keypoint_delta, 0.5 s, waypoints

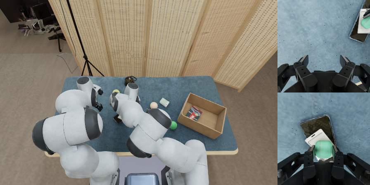R -97 1148 572, -23 97 -12, 42 -1 -91, 41. L -305 1045 559, 0 100 -1, 88 0 -47, 78. Camera 1189, 1 83 56, 100 -2 0

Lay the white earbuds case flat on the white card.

R500500500489500524510500477 L500500500504500498496500502
